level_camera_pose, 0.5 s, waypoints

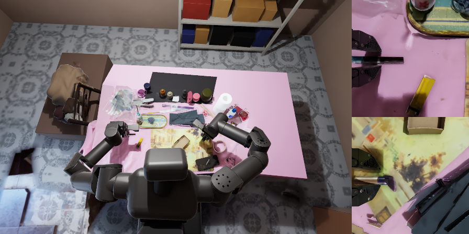R 230 1273 280, 0 100 0, 66 0 75, 31. L -372 1282 309, 0 100 0, 3 0 -100, 30. Camera 1295, 0 94 33, 100 0 0
R557818320500600500566500575031 L407821327500600500503500400030

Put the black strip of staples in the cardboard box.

R557815320500600500566500575032 L407821327500600500503500400001
